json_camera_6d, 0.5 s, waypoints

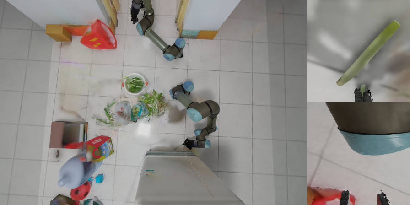R -206 -808 1172, -32 19 93, 37 93 -6, 32. L 358 493 1392, -54 30 78, 40 91 -7, 3. Camera 1446, 0 -7 -100
{"right": {"position": [-0.206, -0.808, 1.172], "rotation": [0.872, -0.322, 0.367, 0.368, 0.928, -0.058], "gripper": 0.032}, "left": {"position": [0.358, 0.493, 1.392], "rotation": [0.738, -0.273, 0.617, 0.399, 0.914, -0.073], "gripper": 0.003}}

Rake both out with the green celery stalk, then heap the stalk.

{"right": {"position": [-0.206, -0.807, 1.172], "rotation": [0.873, -0.322, 0.367, 0.367, 0.928, -0.058], "gripper": 0.032}, "left": {"position": [0.354, 0.487, 1.393], "rotation": [0.745, -0.259, 0.615, 0.377, 0.924, -0.068], "gripper": 0.000}}
